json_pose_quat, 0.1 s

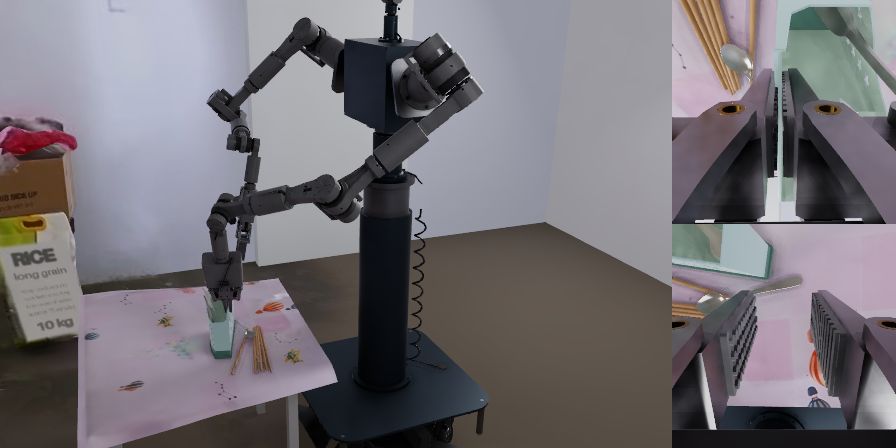R 405 -153 207, 23 13 -97, -13 -98 -17, 28. L 492 49 145, -13 -42 -90, 96 -29 -1, 2. Base. Head 0 60. Camera 820 1649 967, -35 -87 -34, -93 37 0
{"right": {"position": [0.405, -0.153, 0.207], "rotation": [0.075, -0.988, 0.075, -0.108], "gripper": 0.028}, "left": {"position": [0.492, 0.049, 0.145], "rotation": [0.133, 0.781, 0.581, -0.184], "gripper": 0.002}, "base": [0.000, 0.000, 0.000], "head": [0.000, 1.045]}

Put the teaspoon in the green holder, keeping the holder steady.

{"right": {"position": [0.408, -0.147, 0.170], "rotation": [0.095, -0.973, 0.208, -0.034], "gripper": 0.030}, "left": {"gripper": 0.000}, "head": [0.000, 1.044]}
